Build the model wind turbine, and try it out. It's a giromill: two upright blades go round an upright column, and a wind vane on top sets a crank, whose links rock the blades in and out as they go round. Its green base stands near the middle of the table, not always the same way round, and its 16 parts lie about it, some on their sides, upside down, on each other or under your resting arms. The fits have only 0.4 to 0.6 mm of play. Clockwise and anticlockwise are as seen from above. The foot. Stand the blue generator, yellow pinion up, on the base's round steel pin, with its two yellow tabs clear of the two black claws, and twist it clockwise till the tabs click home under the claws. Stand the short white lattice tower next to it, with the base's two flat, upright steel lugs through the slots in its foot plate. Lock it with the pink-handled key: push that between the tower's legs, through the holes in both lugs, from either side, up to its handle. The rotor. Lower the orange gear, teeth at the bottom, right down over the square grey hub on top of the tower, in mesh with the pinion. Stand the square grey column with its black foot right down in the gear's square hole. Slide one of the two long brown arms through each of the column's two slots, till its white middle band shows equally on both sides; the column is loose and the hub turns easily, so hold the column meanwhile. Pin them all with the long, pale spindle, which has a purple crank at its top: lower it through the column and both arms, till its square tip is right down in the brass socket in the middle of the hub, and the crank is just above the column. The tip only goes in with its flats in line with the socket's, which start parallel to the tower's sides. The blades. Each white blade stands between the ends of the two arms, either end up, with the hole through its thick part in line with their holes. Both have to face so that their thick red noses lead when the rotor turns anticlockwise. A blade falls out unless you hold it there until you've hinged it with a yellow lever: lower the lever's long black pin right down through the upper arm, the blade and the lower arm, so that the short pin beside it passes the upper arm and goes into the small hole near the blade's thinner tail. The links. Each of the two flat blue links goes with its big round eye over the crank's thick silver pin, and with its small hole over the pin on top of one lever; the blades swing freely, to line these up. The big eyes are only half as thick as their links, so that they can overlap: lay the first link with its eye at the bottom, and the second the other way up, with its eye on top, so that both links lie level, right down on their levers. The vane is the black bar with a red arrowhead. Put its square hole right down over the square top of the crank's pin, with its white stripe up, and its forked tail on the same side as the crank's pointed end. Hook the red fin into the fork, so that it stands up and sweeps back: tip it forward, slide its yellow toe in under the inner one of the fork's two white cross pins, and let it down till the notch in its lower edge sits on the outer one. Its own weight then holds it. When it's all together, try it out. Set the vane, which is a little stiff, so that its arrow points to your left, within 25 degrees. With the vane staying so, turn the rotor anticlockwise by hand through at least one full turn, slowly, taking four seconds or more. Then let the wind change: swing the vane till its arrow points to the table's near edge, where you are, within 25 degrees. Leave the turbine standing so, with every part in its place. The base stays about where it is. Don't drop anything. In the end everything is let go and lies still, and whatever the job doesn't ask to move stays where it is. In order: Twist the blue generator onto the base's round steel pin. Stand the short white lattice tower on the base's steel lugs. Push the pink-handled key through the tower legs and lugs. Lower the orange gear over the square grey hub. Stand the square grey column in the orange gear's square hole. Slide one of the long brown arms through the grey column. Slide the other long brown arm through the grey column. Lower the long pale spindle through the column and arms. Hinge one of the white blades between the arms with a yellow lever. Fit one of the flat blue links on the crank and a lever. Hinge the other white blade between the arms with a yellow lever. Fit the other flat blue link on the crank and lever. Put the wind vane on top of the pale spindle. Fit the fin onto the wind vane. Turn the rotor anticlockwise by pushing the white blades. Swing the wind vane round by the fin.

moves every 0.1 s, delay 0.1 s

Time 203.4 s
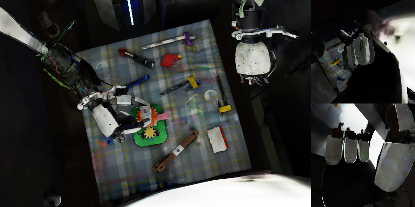C578 R498743297595470511488499599024 L579744332500600508504508400029

R499500499498487502490
R499500499498487502490
R500500499498487502490
R499501499498487502490
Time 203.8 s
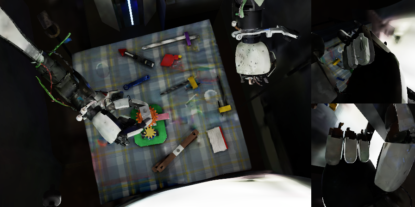C578 R498743297591470529469498595024 L579744332500600508504508400029

R500501499498487501490
R500501499497487501490
R500501500496487501490
R500501500497487501490
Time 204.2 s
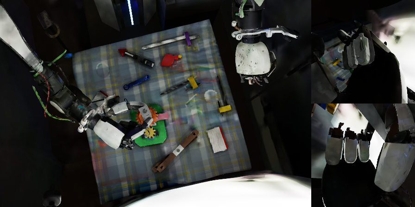C578 R497743297584469544453498588024 L579744332500600508504508400029

R500500500497487501490
R500501501497491502490
R501501501497496501490
hold
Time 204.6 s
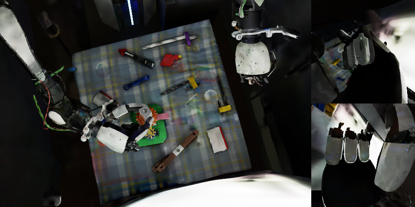C578 R498743297579470553444499583024 L579744332500600508504508400029

hold
R499499501499499501514
hold
R500499501499499501496
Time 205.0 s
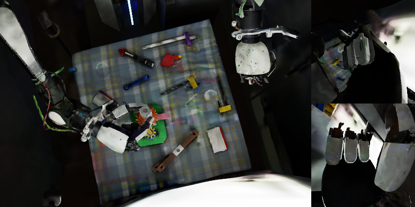C578 R498744297579472554443499582025 L579744332500600508504508400029

R500498500500500499495
R501497500
R501497501
R500498501
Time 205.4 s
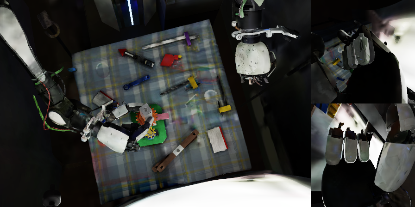C578 R498744297579472554444499583026 L579744332500600508504508400029

hold
R500499500500500500505
R500499500500500500505
hold
hold
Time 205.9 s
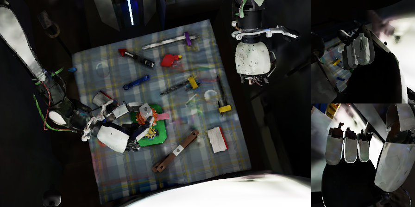C578 R498744297579472554443499582026 L579744332500600508504508400029

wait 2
R500500500500500500517
R500500500500500500517
R500500500500500500513
R500500500500500500508
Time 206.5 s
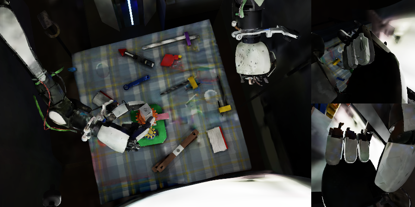C578 R498744297579472554443499582035 L579744332500600508504508400029

R500500500500500500506
R500500500500500500505
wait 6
R490503493
R480507486
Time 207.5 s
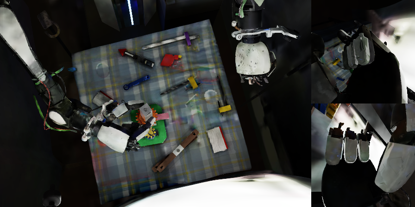C578 R497743297578470555442499582037 L579744332500600508504508400029

R477510482496500503500
R480511483492499505500
R491509487488498507500
R500509491485497509500
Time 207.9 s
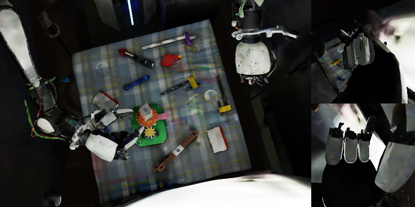C578 R488748290580481557443503582037 L579744332500600508504508400029

R505510492485496510500
R506507490484496510500
R505507488484497511500
R504506487484498511500
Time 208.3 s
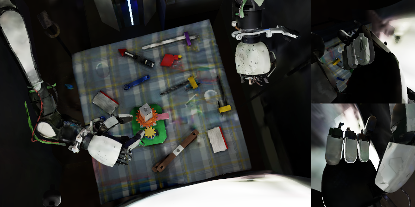C578 R490751288578504563437511577037 L579744332500600508504508400029

R503506485484498511500
R502505484484498510500
R503505483484499511500
R504504484485499511500
